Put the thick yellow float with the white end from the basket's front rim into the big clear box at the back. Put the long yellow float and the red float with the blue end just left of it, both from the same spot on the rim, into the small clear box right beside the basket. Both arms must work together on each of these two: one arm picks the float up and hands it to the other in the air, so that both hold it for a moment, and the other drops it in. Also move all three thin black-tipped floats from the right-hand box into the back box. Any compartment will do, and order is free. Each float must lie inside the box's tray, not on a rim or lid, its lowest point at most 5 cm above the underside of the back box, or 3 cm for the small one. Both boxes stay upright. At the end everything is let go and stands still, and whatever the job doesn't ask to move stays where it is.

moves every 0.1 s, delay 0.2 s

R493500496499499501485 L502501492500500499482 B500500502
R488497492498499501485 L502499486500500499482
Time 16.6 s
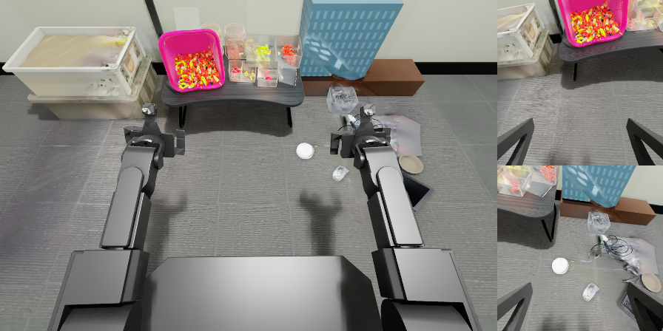C560 R580631351512553584599484497099e584609233 L442630352491551585599515502099e437610232

R477496485497497502476 L504502472499501498470
R466495481496495503486 L506501466499501497481
R464494482496495503493 L505498467499501498490
R465492483497496503485 L504496468500501498482
R466491482497496503485 L505495468500500497482
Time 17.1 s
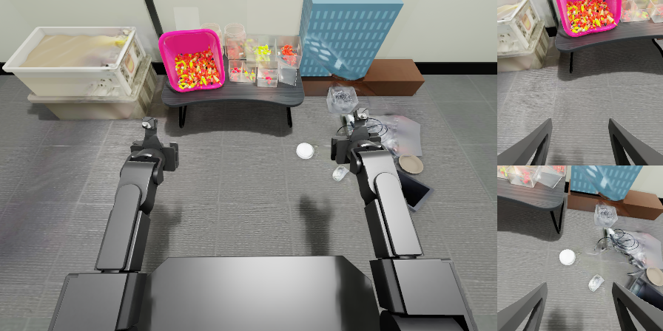C560 R573631345507559581599485502067e582610230 L444633341494554584599512500060e437610223

R464493480496495503492 L505498464499500497490
R476494488498497502500 L503497478
R477493488498498502485 L504496479501500498481
R472494484496497502485 L505496473501500497481
R463493479496495503492 L507498463499501497490
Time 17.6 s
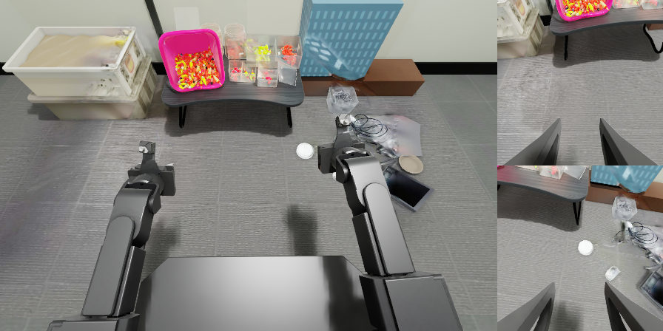C560 R560630337500565576599490509048e577611225 L447634325497557582600508498037e437609208

R475494487498497502500 L505500475
R478493488498498502485 L503496481501500498491
R473494484496497502485 L504494479501500497491
R464493480496495503492 L506499467499500497495
R476494487498497502500 L504500478
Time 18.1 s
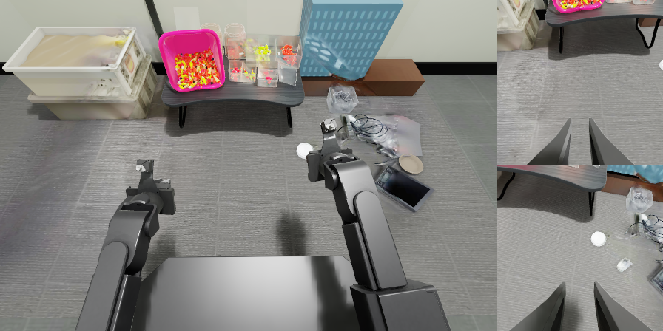C560 R550629330494570571599493515029e574612222 L450635314500558581600504496019e438607198

R482493490499498501493e499500498 L502496490
R481495489498498501493e500500499 L501493496502500499500
R478495487498497501495 L501494495
R486496489498498501500 L500497493
R488496492499499501500 L499497495
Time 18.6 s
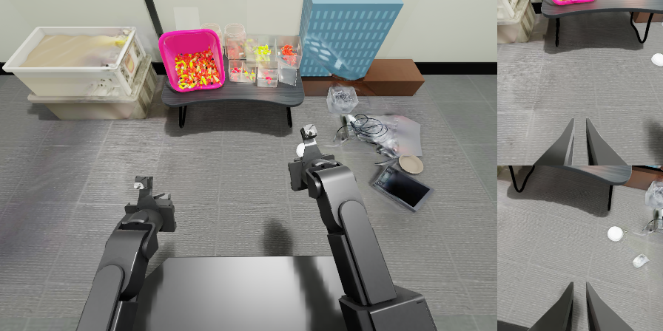C560 R536628322487574566597497523012e570612219 L452636304503560580600501495012e439604188

R489495495499499501500 L499496497
R489496495e502500503 L499496499
R491496496500500501500e505500504 L499496500
R491496496499498500500 L499496501
R498497497 L499495501
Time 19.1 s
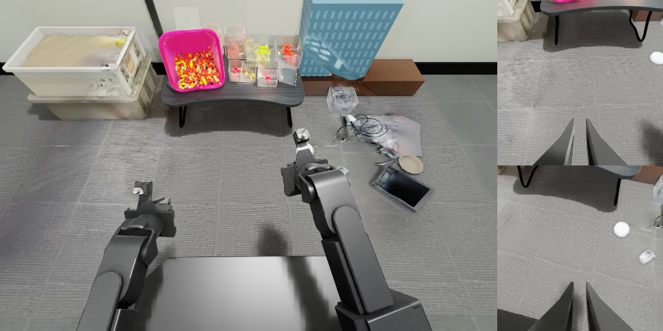C560 R531627318484576563597500524012e569613218 L452636301503560580600501495012e439603186

R497496498500499500500 L499497501
R497496498
R499497499
R500498500e506500503
R501498500e506500503
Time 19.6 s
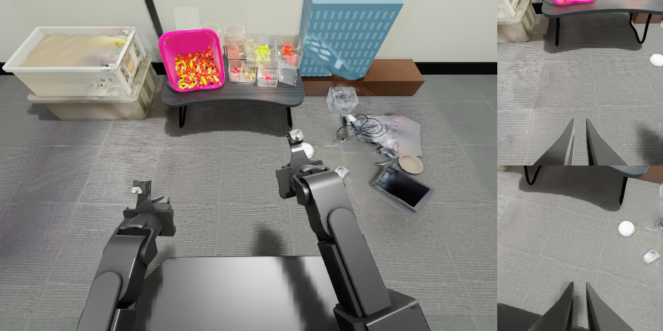C560 R528627317483577562597500526012e569613219 L452635302503559580600500496012e439603186

R501498500
R503498501
R502498501
R502499501
hold
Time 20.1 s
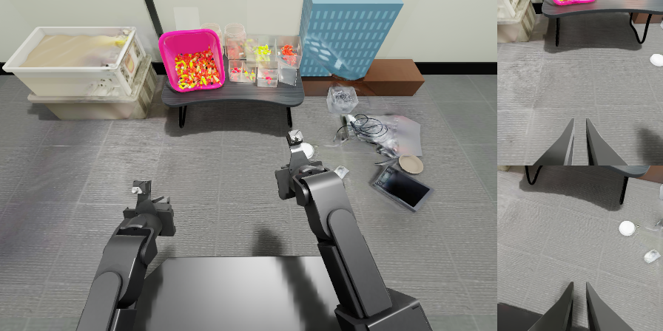C560 R528627316483577562597500526012e570612219 L452635302503559580600500496012e439603186

B505501500
B510502500
B515503500
B518503500
B520504500
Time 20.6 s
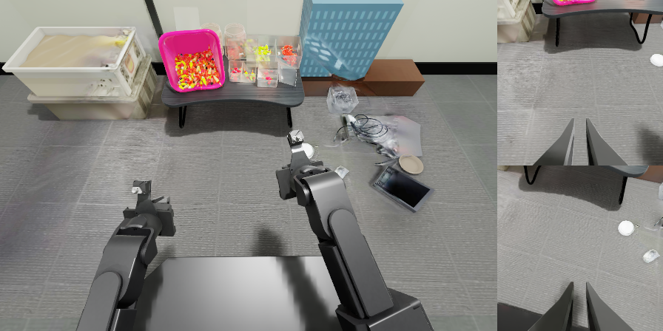C560 R529627317484577562597500526012e570612220 L452635302503559580600500496012e439603187

B520504500
B520504500
B520504500
B520504500
B520505500
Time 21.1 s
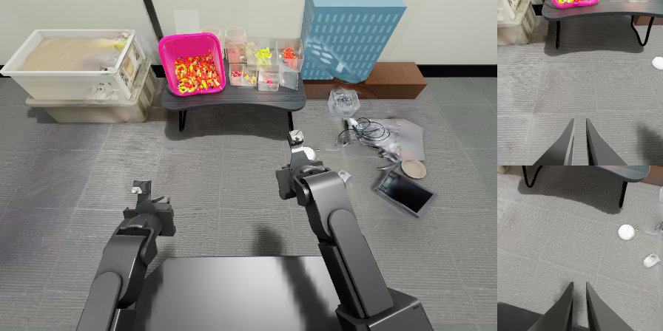C560 R523625318483577562596500527012e565611221 L446634303503559580600500497012e434601187

B520505500
B520505500
B519504500
B519504500
B519504500
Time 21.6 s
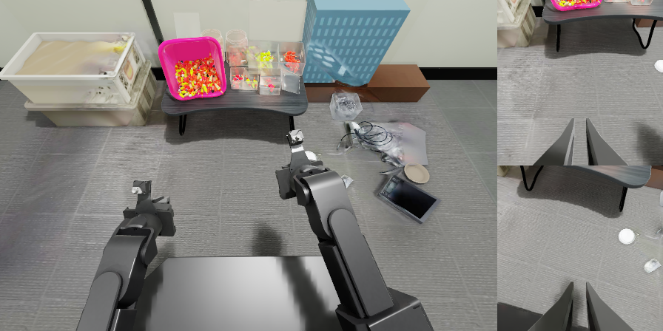C560 R522622315483577562596500526012e564608218 L445631300503559580600500496012e433599185

B520504500
B520504500
B520504500
B520505500
B520505500
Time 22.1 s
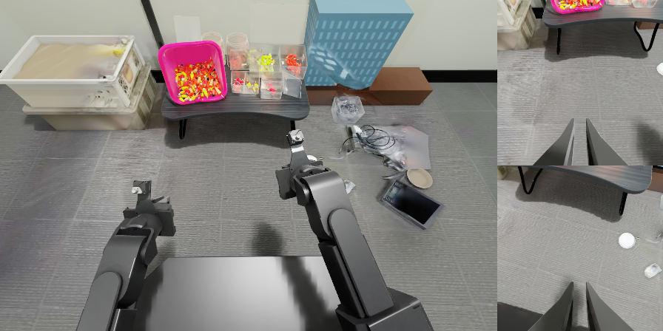C560 R527625316483577562596500527012e570611219 L451634301503559580600500497012e439601185

B520505500
B520504500
B520504500
B520504500
B519504500
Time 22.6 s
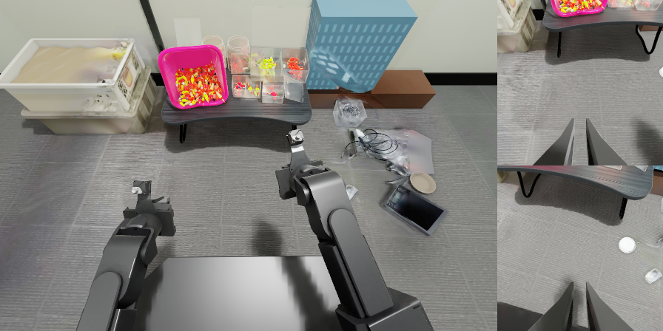C560 R525622319483577562597500526012e567608222 L449631305503559580600500496012e436599189

B519504500
B519504500
B520505500
B520505500
B520505500
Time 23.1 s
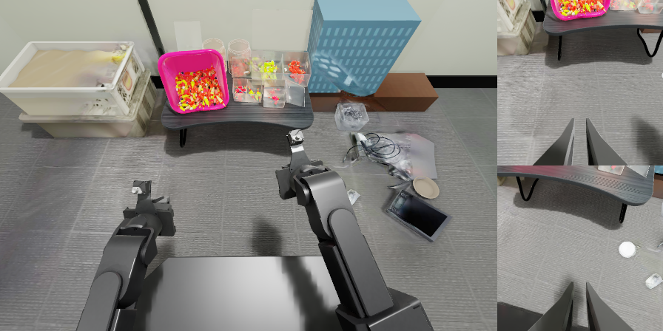C560 R526625318483577562596500527012e569611221 L450634303503559580600500497012e438601187

B520504500
B520504500
B520504500
B520504500
B520504500
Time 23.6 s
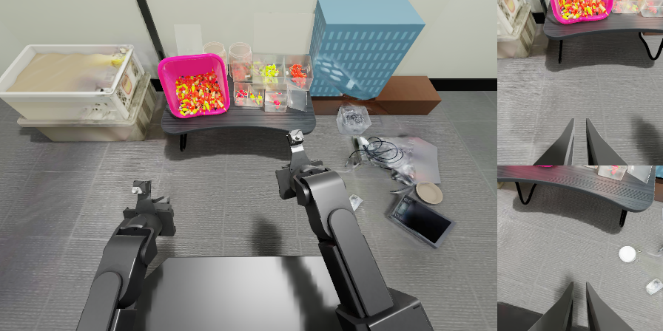C561 R524625316482577562596500528012e568611220 L448634300502559580600500498012e438602184

B520505500
B520505500
B520505500
B520504500
B520504500
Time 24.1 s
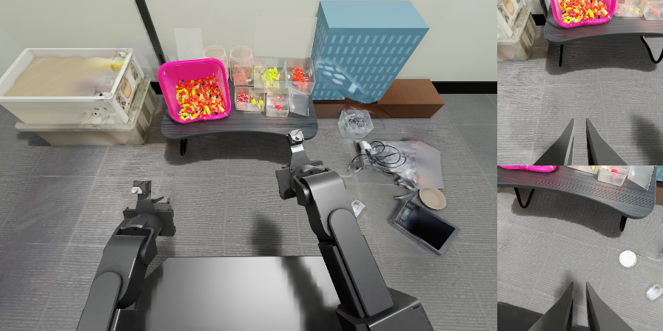C560 R521623314484577562597500526012e563608217 L445631300503559580600500496012e432599184

B519504500
B519504500
B519504500
B520504500
B520504500
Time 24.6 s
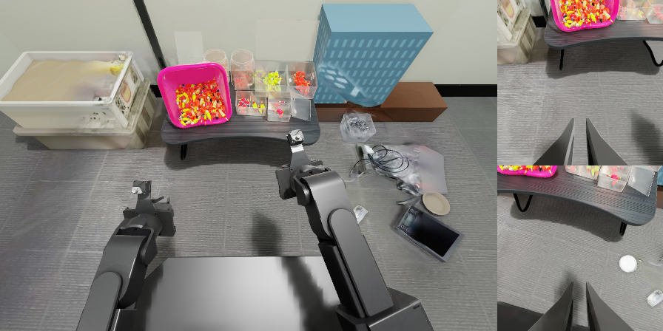C560 R527624321483577562597500526012e568610224 L450633306503559580600500496012e437601191

B520505500
B520505500
B520505500
B520504500
B520504500
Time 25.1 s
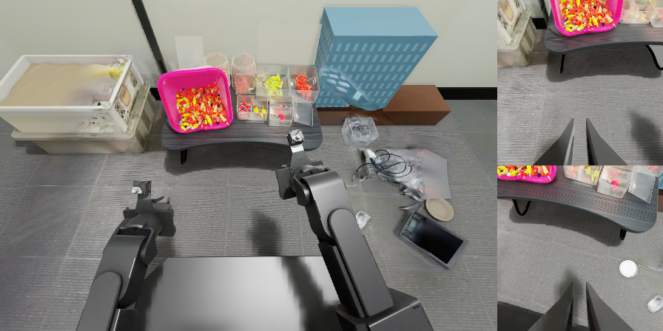C560 R524624318484577562597500526012e565610220 L447633303503559580600500495012e434600188

B520504500
B520504500
B520504500
B520504500
B520505500
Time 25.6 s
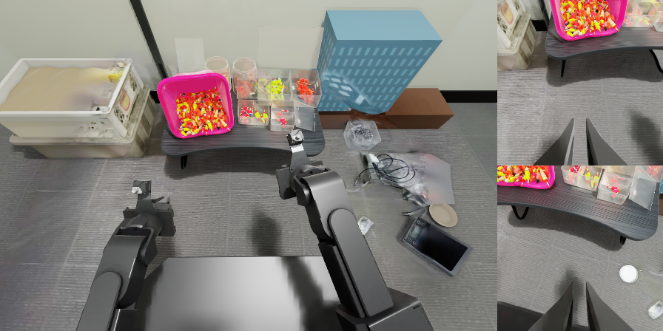C560 R522625318484577562597500526012e564611221 L446634304503559580600500496012e433601188

B519505500
B519505500
B519504500
B520504500
B520504500
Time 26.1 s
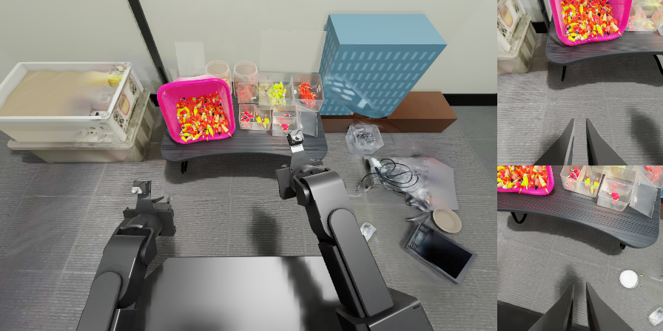C560 R526623320483577562597500526012e568608223 L449631305503559580600500496012e436599190

B520504500
B520504500
B520505500
B520505500
B520505500
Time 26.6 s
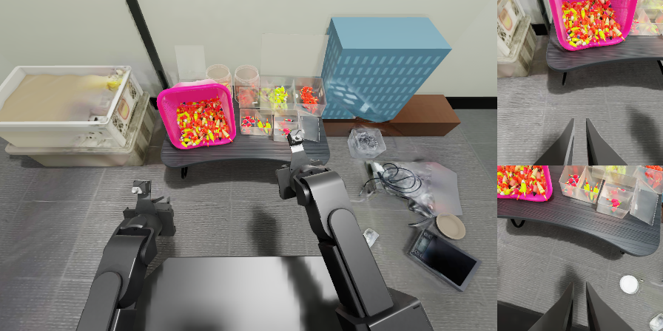C560 R523621314483577562596500526012e565607217 L446630299503559580600500496012e434598183

B520504500
B520504500
B520504500
B520504500
B520504500
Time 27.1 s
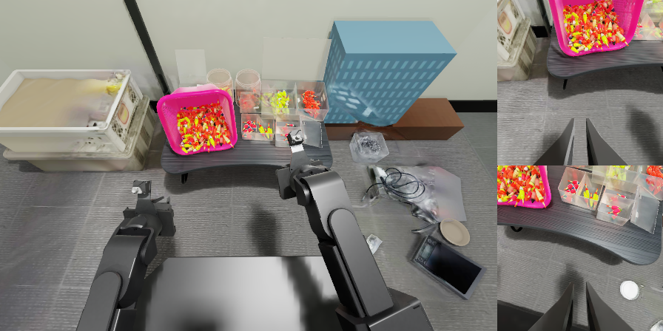C560 R524625319483577562597500526012e566610221 L448633304503559580600500496012e435601188

B519504500
B519504500
B519505500
B520505500
B520505500
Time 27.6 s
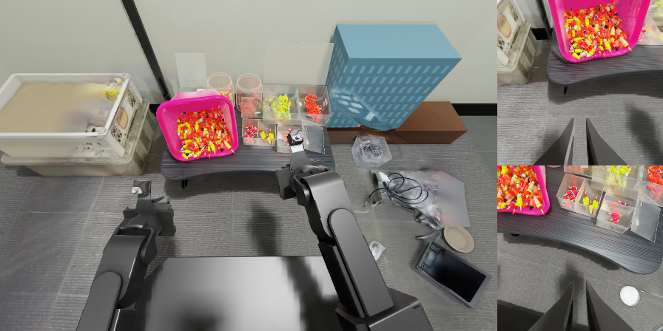C559 R529627321483577562597500526012e571613224 L452636306503559580600500496012e439603191

B520504500
B520504500
B520504500
B520504500
B520504500
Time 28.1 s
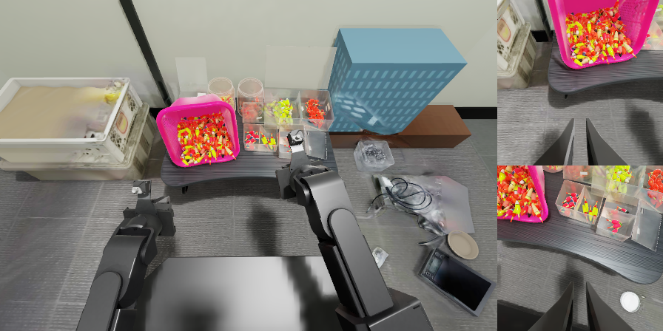C560 R525623317484577562597500526012e567609220 L448632303503559580600500496012e435600188

B520505500
B520505500
B520505500
B520504500
B520504500
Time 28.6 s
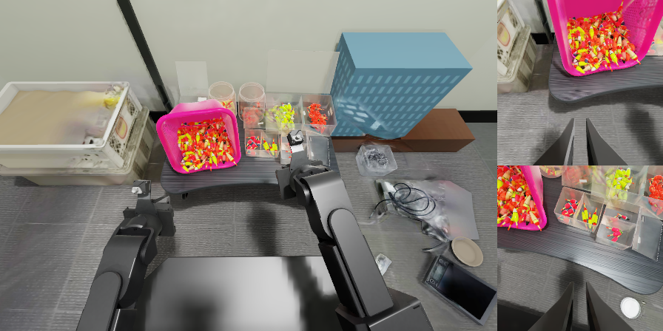C561 R523625314483577562596500527012e566611218 L446634299502559580600500497012e435602184

B519504500
B519504500
B519504500
B520504500
B520505500
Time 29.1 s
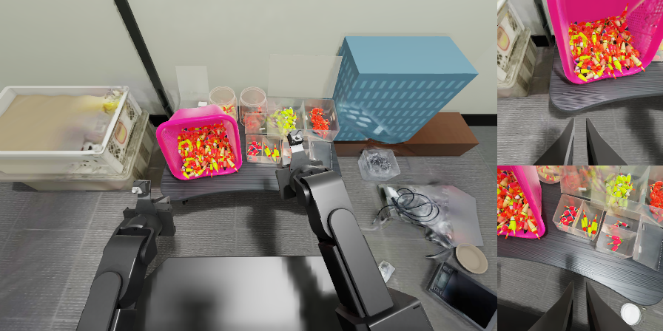C560 R524622315483577562597500526012e566607218 L448630301503559580600500496012e435598185

B520505500
B520505500
B520504500
B520504500
B520504500
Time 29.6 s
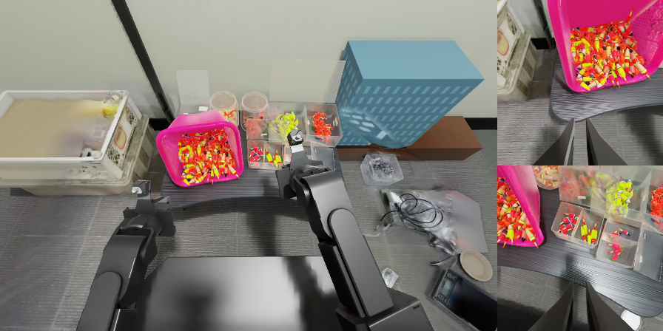C560 R520626321484577562597500526012e561612223 L443635306503559580600500496012e430602191

B520504500
B515504500
B510503500
B505502500
hold
